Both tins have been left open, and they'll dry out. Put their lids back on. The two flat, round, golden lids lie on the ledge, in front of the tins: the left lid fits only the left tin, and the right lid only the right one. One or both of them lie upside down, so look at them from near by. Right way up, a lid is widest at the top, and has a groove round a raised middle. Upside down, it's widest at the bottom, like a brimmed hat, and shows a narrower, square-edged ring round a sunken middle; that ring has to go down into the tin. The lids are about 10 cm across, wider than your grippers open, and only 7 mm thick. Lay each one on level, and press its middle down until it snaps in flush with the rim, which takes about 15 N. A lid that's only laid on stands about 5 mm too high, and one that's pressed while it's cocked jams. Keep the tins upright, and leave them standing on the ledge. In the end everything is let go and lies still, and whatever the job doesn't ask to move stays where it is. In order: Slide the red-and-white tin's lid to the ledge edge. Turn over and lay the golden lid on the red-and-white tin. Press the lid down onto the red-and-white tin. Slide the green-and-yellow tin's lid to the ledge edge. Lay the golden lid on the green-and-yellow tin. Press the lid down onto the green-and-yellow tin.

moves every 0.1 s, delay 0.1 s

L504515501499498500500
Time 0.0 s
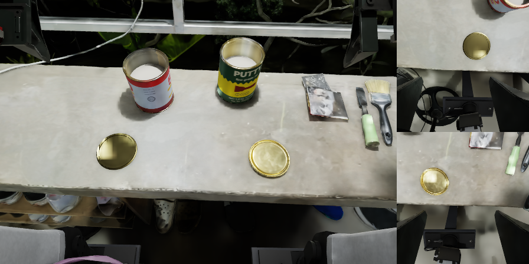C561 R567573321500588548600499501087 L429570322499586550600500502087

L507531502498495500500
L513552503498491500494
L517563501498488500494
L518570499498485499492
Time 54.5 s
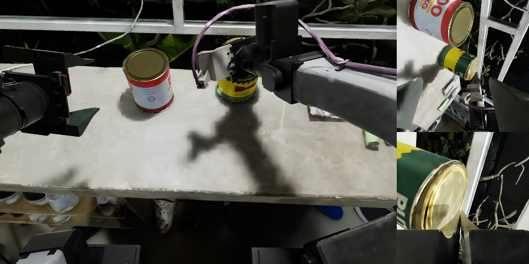C561 R526607366465553577479415549000 L449591322511557581507418557087

R500498501
R498503502
R496509502
R497511502
R499512500
R502514498
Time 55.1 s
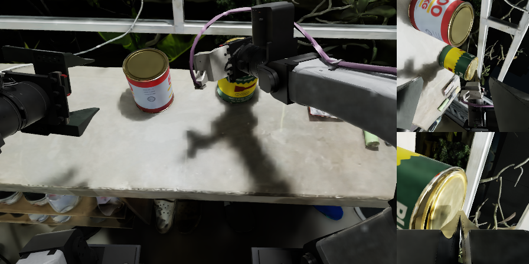C561 R525608367465552578479415548000 L449591322511557581507418557087

R502514497
R502514497
R502513497
R507558476484502499500
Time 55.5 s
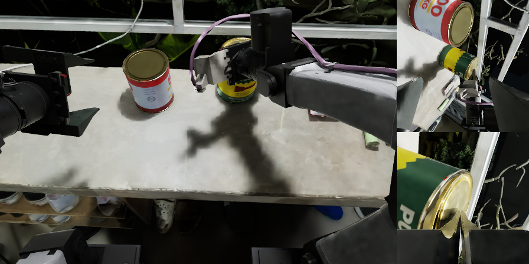C561 R525611368465552578479415548000 L449591322511557581507418557087

R511605454467503497500
R516631434457504496500
R521652417448506495500
R520644418450506496500
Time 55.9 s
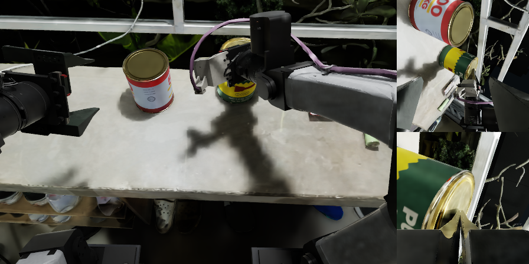C561 R525612367465552578479415548000 L449591322511557581507418557087

R520638420452506496500
R520638420452506496500
R520638420452506496500
R520638420452506496500
R520638420452506496500
R520638420452506496500
R520638420452506496500
R520638420452506496500
R520638420452506496500
R520638420452506496500
R520638420452506496500
R520638420452506496500
R520638420452506496500
R520638420452506496500
R500500500500500500500
hold
R501510498497500500500
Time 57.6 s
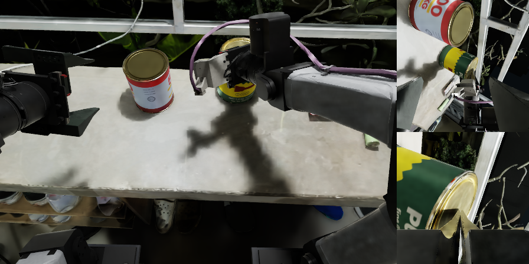C561 R525613367465552578479415548000 L449591322511557581507418557087

R501518495495500499500
R503504491494500499514
R504488488494500499511
R508473483495501500521
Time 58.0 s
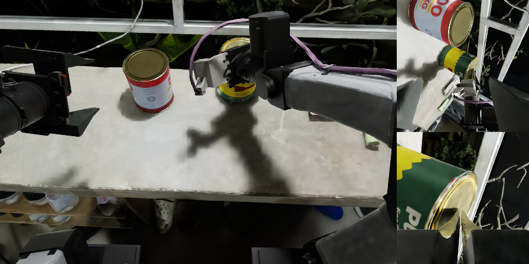C561 R525612367466554577477416549006 L449591322511557581507418557087

R510464479497501502513
R515460477501501503524
R519456476505501504517
R517458479506500504509
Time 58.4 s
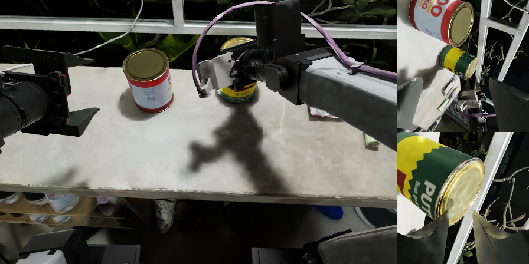C561 R528607358467562571475421556034 L449591322511557581507418557087

R521468474505500504517
R523480469502500503516
R523486468501499502510
R523484468502499502517
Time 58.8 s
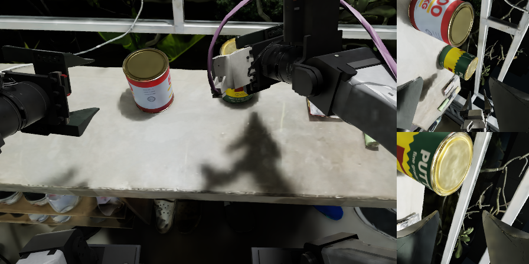C561 R535597350467559574477419554055 L449591322511557581507418557087

R521486468502498502517
R519488469502498502509
R513490477502498502500
R511493481502498502511
